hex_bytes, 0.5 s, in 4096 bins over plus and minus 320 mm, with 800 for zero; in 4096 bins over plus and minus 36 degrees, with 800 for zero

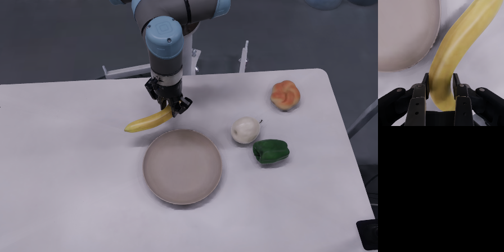R -51 786 472, 0 100 0, -84 0 54, 34. Camera 870, 0 88 47, 100 -1 0

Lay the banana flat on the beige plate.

99E525824800800800FFF
